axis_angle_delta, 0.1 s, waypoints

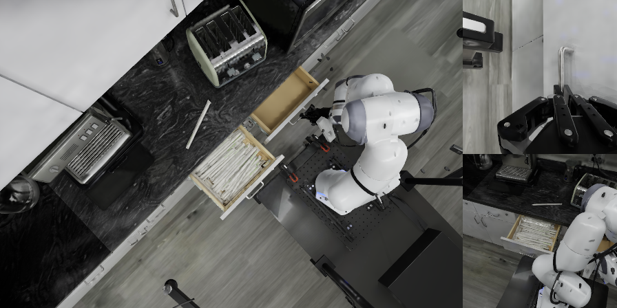R 321 -160 -124, 55 35 -76, 81 1 59, 9. Camera 342 318 1239, 7 -6 -100, -70 -72 0

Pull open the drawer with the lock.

position: -5.2 -0.1 0.1; rotation: 0.19 0.68 0.71 0.8; gripper: 0.0
